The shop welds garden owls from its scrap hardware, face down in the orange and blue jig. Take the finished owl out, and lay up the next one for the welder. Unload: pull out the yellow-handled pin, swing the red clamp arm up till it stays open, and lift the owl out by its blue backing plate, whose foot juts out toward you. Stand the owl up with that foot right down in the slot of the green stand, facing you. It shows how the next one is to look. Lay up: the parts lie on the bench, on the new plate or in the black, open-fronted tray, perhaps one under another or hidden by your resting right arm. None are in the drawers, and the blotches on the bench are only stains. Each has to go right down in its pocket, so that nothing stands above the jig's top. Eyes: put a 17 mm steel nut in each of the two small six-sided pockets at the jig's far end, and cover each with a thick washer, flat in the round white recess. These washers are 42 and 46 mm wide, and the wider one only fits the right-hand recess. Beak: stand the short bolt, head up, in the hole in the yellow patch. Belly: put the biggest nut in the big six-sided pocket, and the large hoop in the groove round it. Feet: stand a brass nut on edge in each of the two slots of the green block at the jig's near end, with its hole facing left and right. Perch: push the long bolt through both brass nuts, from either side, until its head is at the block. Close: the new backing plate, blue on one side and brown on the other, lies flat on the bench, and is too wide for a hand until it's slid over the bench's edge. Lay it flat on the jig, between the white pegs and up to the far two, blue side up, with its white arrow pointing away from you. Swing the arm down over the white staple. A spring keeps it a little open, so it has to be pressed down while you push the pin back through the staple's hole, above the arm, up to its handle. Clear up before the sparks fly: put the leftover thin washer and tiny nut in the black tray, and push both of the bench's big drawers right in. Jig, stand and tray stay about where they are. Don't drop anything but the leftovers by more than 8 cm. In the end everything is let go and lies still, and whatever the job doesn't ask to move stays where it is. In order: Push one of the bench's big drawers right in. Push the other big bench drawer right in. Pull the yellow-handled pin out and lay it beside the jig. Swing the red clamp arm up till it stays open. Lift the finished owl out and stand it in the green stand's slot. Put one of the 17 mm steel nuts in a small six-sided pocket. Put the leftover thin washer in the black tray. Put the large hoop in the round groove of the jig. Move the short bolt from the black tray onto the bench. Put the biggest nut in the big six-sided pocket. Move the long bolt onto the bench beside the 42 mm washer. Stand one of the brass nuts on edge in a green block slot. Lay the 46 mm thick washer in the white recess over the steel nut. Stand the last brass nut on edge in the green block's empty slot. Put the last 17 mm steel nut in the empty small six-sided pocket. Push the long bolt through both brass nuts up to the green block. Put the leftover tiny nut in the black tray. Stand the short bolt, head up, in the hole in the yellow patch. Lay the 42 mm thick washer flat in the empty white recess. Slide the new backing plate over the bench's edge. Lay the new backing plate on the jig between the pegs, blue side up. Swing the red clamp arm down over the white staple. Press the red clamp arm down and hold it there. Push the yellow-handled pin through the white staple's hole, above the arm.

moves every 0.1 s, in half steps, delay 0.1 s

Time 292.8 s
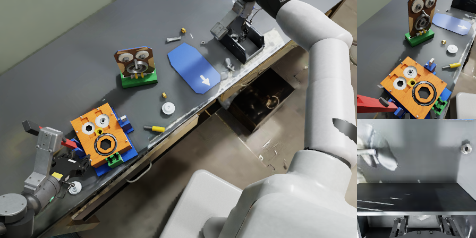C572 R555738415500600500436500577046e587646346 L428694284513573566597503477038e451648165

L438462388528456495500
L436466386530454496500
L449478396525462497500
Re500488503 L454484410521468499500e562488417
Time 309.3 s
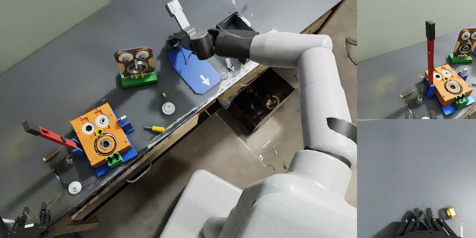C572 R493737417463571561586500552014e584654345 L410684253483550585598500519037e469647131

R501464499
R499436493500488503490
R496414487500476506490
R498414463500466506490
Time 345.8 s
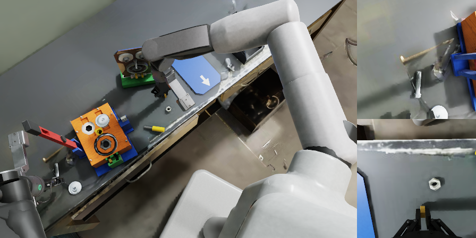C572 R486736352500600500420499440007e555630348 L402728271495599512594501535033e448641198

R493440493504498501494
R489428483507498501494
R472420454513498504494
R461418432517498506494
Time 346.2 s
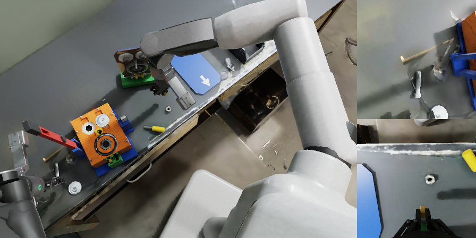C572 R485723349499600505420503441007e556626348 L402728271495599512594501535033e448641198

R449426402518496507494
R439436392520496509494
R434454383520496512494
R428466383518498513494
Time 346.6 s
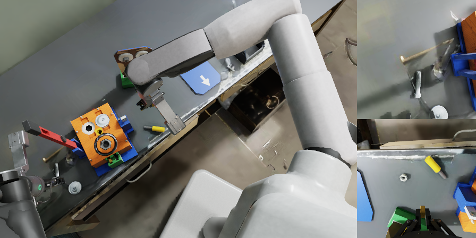C572 R473711329493598519419506442007e546621344 L402728271495599512594501535033e448641198

R425482383520502514494
R421490382520504517494
R428502386517502517494e393488422
R431508395515504519494e399488411
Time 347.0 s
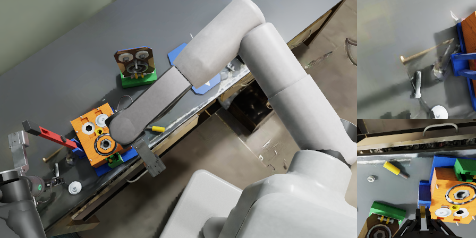C572 R458709306483593532416503446007e527619333 L402728271495599512594501535033e448641198

R443514422515504516494
R455520437514504514493
R476536462511504509493
R492544477507502504493e468502456
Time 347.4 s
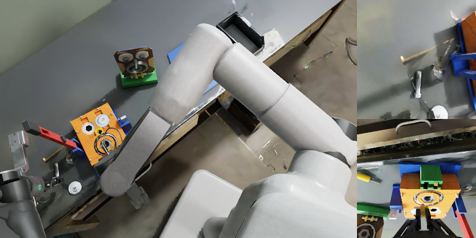C572 R449713293474587542414499449007e514619320 L402728271495599512594501535033e448641198

R499544493e481496469
R497534503
R499520504
R500508500
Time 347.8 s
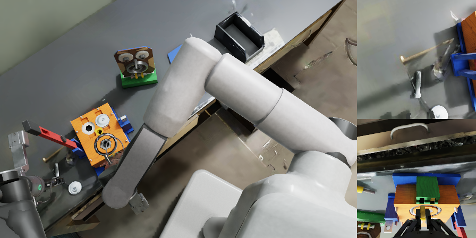C572 R449720292474586543414499450007e510620316 L402728271495599512594501535033e448641198

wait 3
R500502500
R499502499503502500493
R501504499
R501506499e495486486
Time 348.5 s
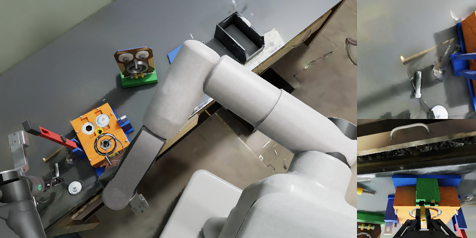C572 R448720292474586544413499450007e509620314 L402728271495599512594501535033e448641198

R501508501e495484486
R496502504
R499506504
R499510501
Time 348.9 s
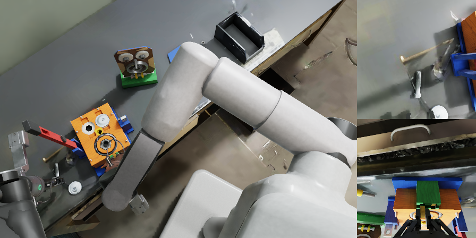C572 R448722292474586544413500450008e508620313 L402728271495599512594501535033e448641198

R500510500
R500508500
R500506500
hold
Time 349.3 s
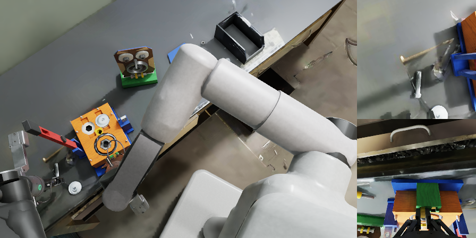C572 R448723292474586544413500450008e508620312 L402728271495599512594501535033e448641198

hold
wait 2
R500500500500500500514
R500500500500500500509
R500500500500500500507
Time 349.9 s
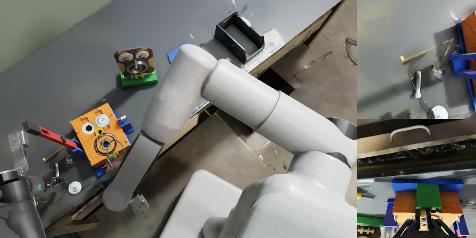C572 R448724292474586544413500451016e508621312 L402728271495599512594501535033e448641198

hold
hold
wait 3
R500480500
R500462500
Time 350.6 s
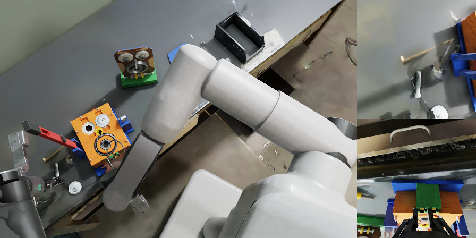C572 R448723292474586545413500451016e509619313 L402728271495599512594501535033e448641198

R503450503496502499500
R504448504492502497500
R515460519483506494500
R529472530476510493500e546466553
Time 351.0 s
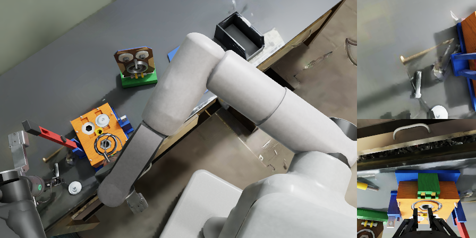C572 R450714293478589539412499452016e514615319 L402728271495599512594501535033e448641198

R553490557463518488500e575478583
R567500580455522485500
R578512597449532485500
R581516600446538485500
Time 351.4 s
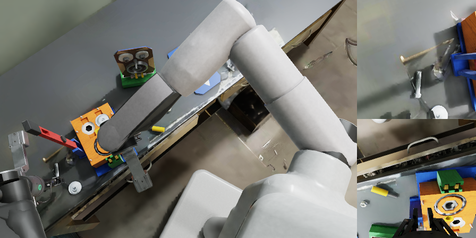C572 R463714306491599512406496466016e530614334 L402728271495599512594501535033e448641198

R581522606445540487500
R575526611448542489500
R575534608451542492500
R575542606452538494500
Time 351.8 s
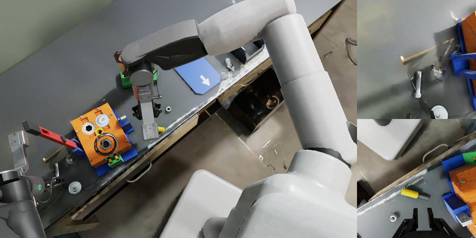C572 R478719326497597474400496494016e551622347 L402728271495599512594501535033e448641198

R567542591462532495500
R556542577470526495500
R539530551480516497500
R529524539487512498500
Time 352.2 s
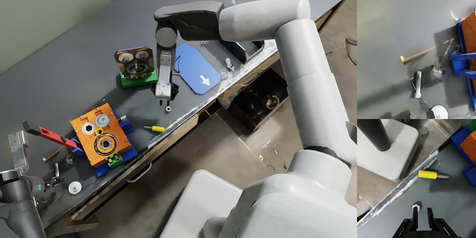C572 R489726342493588453401499513016e559630349 L402728271495599512594501535033e448641198

R513510516492506500500
R507506507
hold
hold
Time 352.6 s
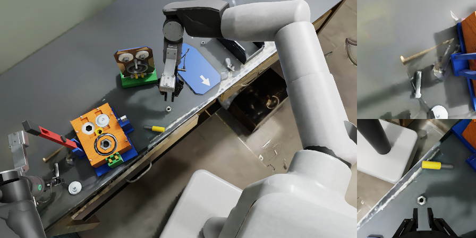C572 R491728344492587451401500516016e560632349 L402728271495599512594501535033e448641198

hold
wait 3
R497516489500502500515
R496534479500506500515
R500542475501504499510
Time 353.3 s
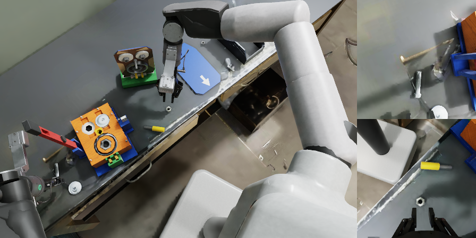C572 R490731342490586451402499518029e559633349 L402728271495599512594501535033e448641198

R503540477501502499500
R500532480
R502528484
R501518493
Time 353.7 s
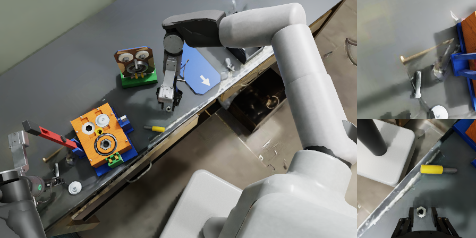C572 R489737338490587451402499518030e559635349 L402728271495599512594501535033e448641198

R503508497
hold
hold
hold
R501502501500502500469 L494516508500510500494
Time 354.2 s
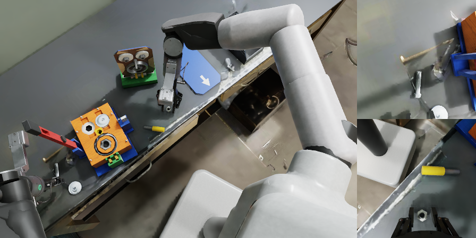C572 R490738338490587451402499518030e558636349 L402728271495599512594501535033e448641199

R501500501500502500469 L487532518500518500494
R500500500500500500481 L486538514499514501500
R500500500500500500484 L487536510499508501500
R500480500500500500484 L494536506
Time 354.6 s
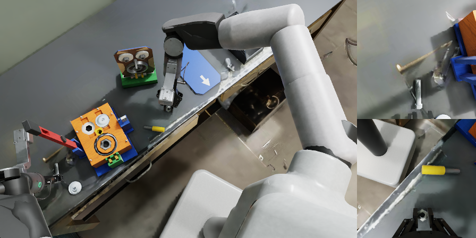C572 R490738338490587451402499519016e559635349 L400734275496599514597500525028e450642206

R500462500500500500484 L499536504
R487436498501508501490 L500522500
R475422494503516503490 L501510499
R444410482506526503490
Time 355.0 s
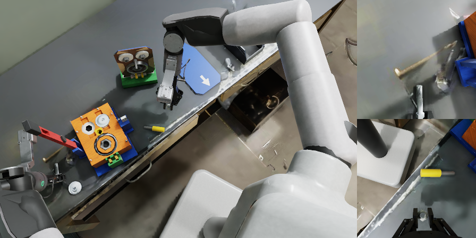C572 R488728337488587453403500525016e562631349 L399738276496599513597500525028e452644210

R421406474506534503490 L501504499
R396412462507536504490 L501504499
R386422460507536504490 L501504499
R377442455503534503490
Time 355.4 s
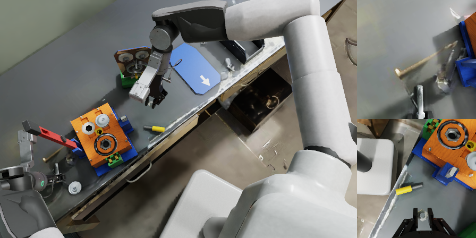C572 R470712331475589463414498551016e560626349 L399738276496599513597500525028e452644210

R373458456501532501490
R369482457499532501490e414530478
R368498456497534503490e410546471
R377520455491534503490
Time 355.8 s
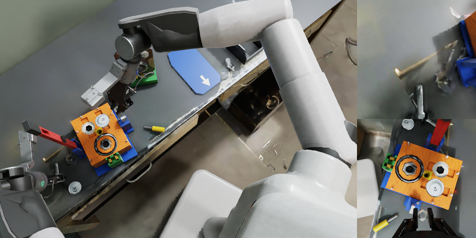C572 R443706324465589470430497572016e544628345 L400738276496599513597500525028e452645210

R386530458491532503490
R411538469494528503490
R437542475496522501490 Le500490503
R466548485494516500490 Le499488504
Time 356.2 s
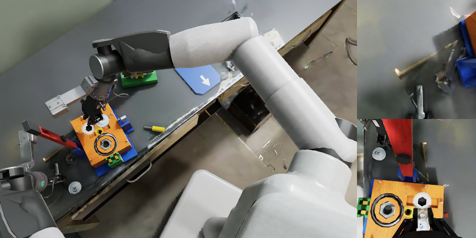C572 R424713318458587475446498584016e531636338 L401739276497599514597499525028e452644210

R483552491497510500490e487548484 L493496496
R494550497e496542490
R499544493
R501524499
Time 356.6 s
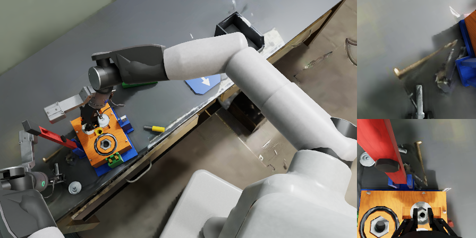C572 R422722317457587476450499587016e529643335 L400738276496599513597500525028e452643210

R500508500
hold
hold
R499502501
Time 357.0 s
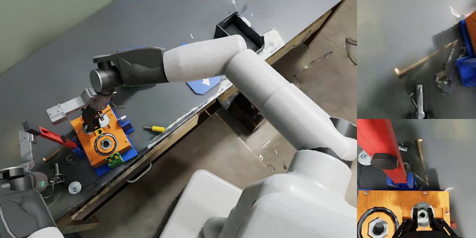C572 R422723317457587476450499587016e528644334 L400738276496599513597500525028e452643210

hold
R497504500
R499506499
R500506500
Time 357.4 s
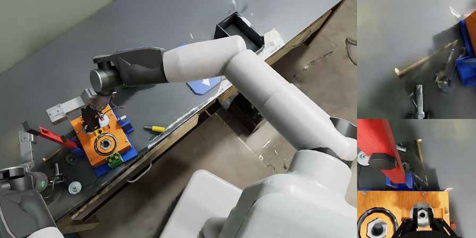C572 R422724317456587476450499587016e528644334 L400738276496599513597500525028e452643210

R500506500
R500504500
hold
hold
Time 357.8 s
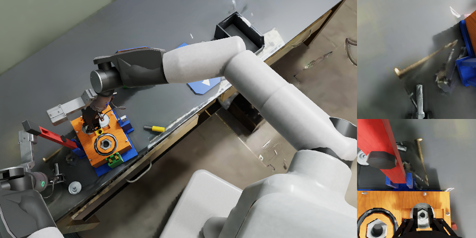C572 R422725317456587476450499587016e528645334 L400738276496599513597500525028e452643210

hold
R500502500500500500514 L500500500500500500472
R500502500500500500508 L500500500500500500472
R500500500500500500505 L500500500500500500484
L500500500499500501486
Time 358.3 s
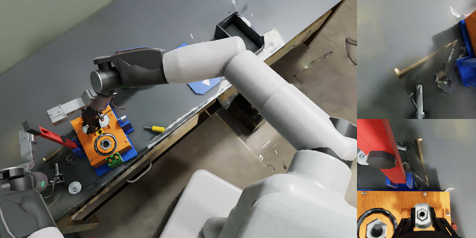C572 R422725317456587476450499587024e528645334 L400738276496599513597500525015e452643210

L500500500499500501486
L501500501500500500486
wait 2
R500482500 L500480500
R500462500 L500462500
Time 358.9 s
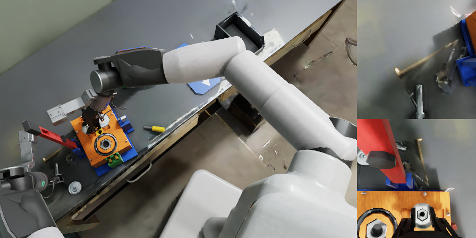C572 R422724317457587476450499587024e529644335 L400738275496599512597501525015e451642207

R503444503497504503500 L494442500514508506490
R508438506496508504500 L493432499527516510490
R529444519494514506500 L492452489538522516490
R545452526493518507500 L492474486549526522490
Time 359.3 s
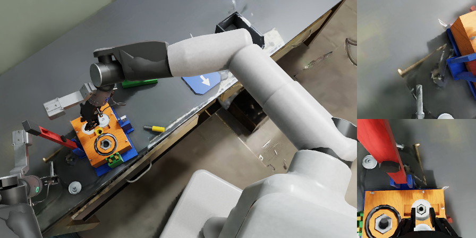C572 R425713318453585477456500590024e536642339 L398726276490595530599506515015e447638192

R576464543491526508500 L503502475551526526490
R598472552491532508500e637532543 L510518468548522532490
R617484562491534508500e651534532 L530520476545520537490
R619492562493536510500 L541516479542516543490e535554407
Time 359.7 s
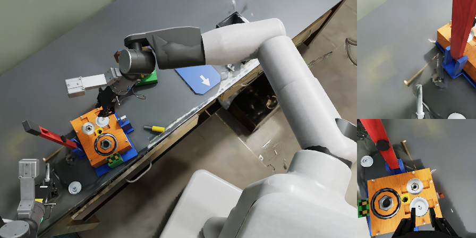C572 R442707329443581483476503597024e559643347 L398725273476572565596529503015e448642167

R622502568497540508500 L560506489533512548490e535550427
R621504567497540508500 L569494499526510553490
R621512569499542507500 L578476516521512555490
R619516574500544506500 L578474516513512557490
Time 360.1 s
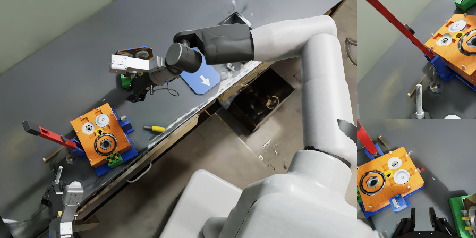C572 R465706343434575501506504600024e586641347 L408722273458543580576565505015e453650156

R618520575500546503500 L575472522508514559490
R616524576500548500500 L572472528506516561490e508534509
R612528578500550497500 L566476530505520559490e507534516
R608530582500552497500 L558482528504520558490
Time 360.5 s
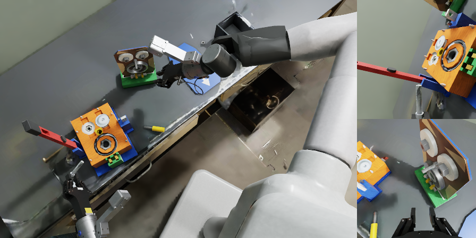C572 R487710360437574524540505591024e602632343 L422714279454516587538592503015e454654158

R601534586497554494500 L541496522499520554490
R598538589494554491500 L534512517499520548490
R588538596494554491500e497488500 L518530510500516537490
R584540600493556490500e489500506 L510548504498510524490
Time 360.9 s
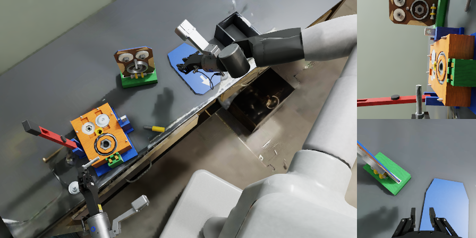C572 R506716378454577544573505568024e606628341 L428715282463500593504600501015e454659163

R579546599489554486500 L504548501498506510490e513534519
R570546597486550486500 L504546501e514532511
R551534590490542490500 L500526500
R540528578492536494500 L503508500
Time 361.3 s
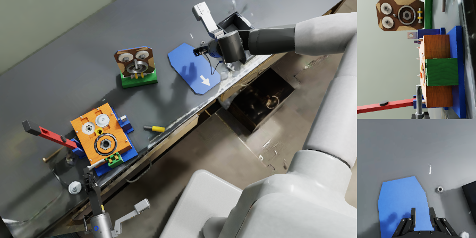C572 R521726398479584549593501537024e603632343 L429723283466500594500600500015e456664167

R525520554493526496500
R516512540496518496500
R504504518497508500500
R499500507
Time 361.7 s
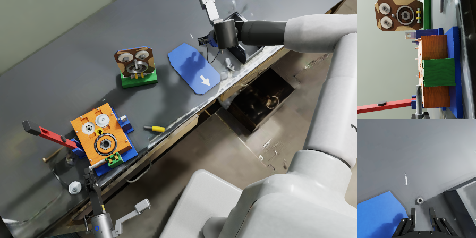C572 R526729406489587549597499524024e600636344 L429723283466500594499600500015e456664167

R496498501
R497498500
R496498499
R494498500
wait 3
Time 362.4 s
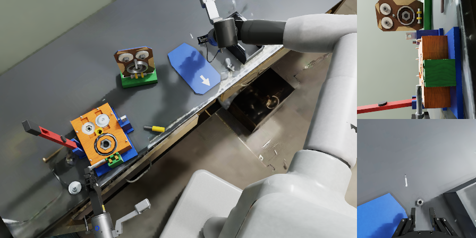C572 R525729406488587548597500524024e599636344 L429722283466499594500600500015e456664167

hold
L503502500
L506502497499502499490
L509502497499504499490
L507502499499504499490
L504506499
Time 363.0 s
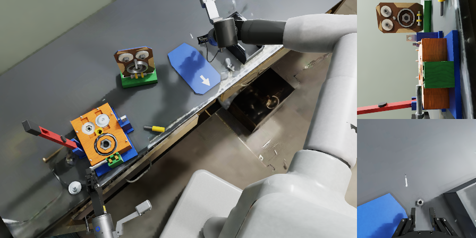C572 R525729406488587548597500524024e599636344 L430723282468500595501600500015e456664166

L501508499
L500508500499502499490
L501510501
L501510501
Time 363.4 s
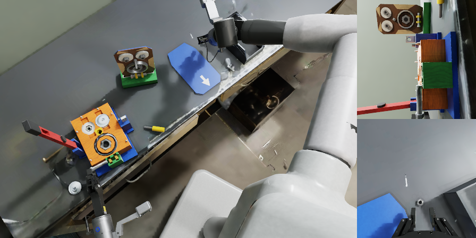C572 R525729406488587548597500524024e599636344 L430724282469500595501600500015e456664167

L501510501
L503510500
L501510499
L503512500
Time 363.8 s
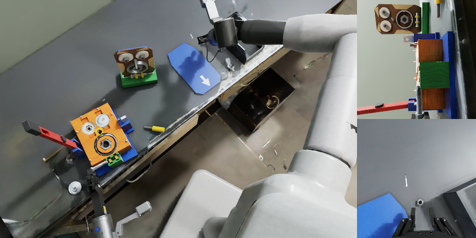C572 R525729406488587548597500524024e599636344 L430725282469500595501600500015e456665167

L501510501
L501510501
L501510501
L503512500
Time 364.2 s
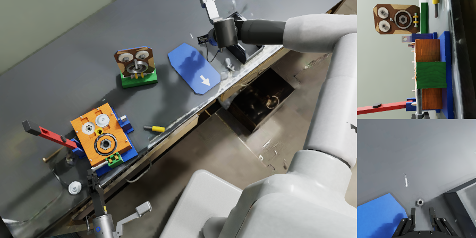C572 R525729406488587548597500524024e599636344 L430726282469501595501600500015e457666168

L503510500
L504508501
L507506504
L507504504
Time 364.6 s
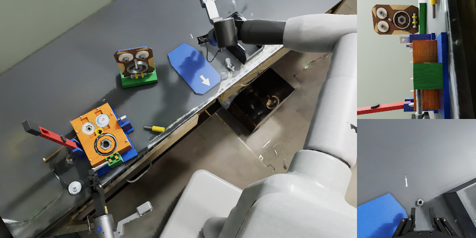C572 R525729406488587548597500524024e599636344 L431728283469501595501600500015e457666169

L507504504
L508502506
L510502504
L511502506
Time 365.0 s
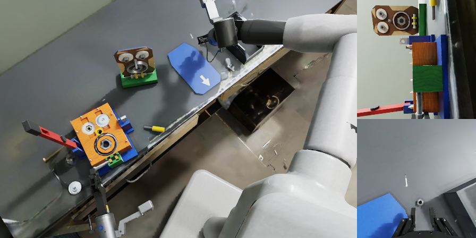C572 R525729406488587548597500524024e599636344 L432728283468500595501600500015e457667169

L513504507
L500500500500500500490
hold
hold
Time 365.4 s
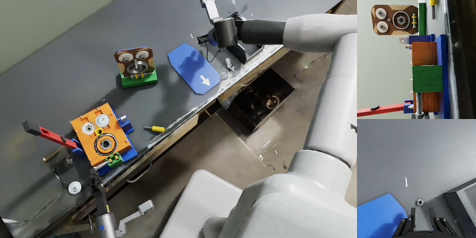C572 R525729406488587548597500524024e599636344 L432728283468500595501600500015e457667169

hold
L504500501
L507500504
L508500506
L508500506
L510500504
L510500504
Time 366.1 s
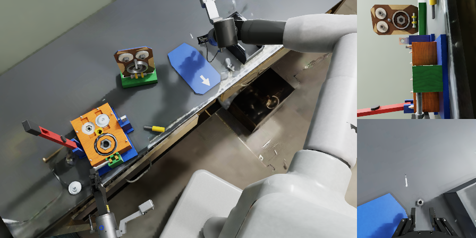C572 R525729406488587548597500524024e599636344 L432727283467500595500600500015e457667169

L508500506
L508500506
L510500504
L510500504
L508500506
L507500504
L507500504
L507502504
L507502504
L507502504
L507500504
L507500504
L507500504
L507500504
L507500504
L507500501
L507500501
L507500501
L507502501
L507502501
L506504503
L506504503
L504504504
L504502504
